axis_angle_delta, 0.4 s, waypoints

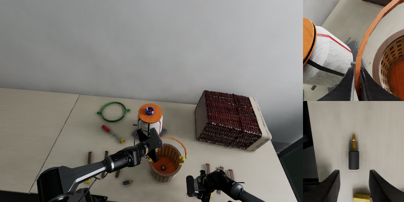R 95 -213 64, 0 9 -100, 100 -7 0, 35. L 270 25 229, 66 -39 -64, -72 -56 -40, 7. Camera -111 36 962, 66 2 -75, 6 -100 3

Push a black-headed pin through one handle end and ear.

right position: -0.4 0.5 -5.0; rotation: 0.35 0.40 0.85 0.8; gripper: 2.9
left gripper: 0.0
